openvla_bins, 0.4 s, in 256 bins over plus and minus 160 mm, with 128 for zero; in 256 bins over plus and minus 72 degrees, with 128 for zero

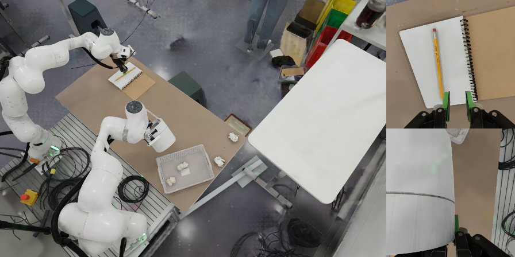R -272 33 1372, -7 37 93, -72 62 -30, 9. L -476 -389 1698, 0 44 90, 67 67 -33, 25. Camera 1449, -1 -44 -90

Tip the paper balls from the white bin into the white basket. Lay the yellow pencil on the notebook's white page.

90 94 161 156 105 141 0 128 128 128 128 128 128 78
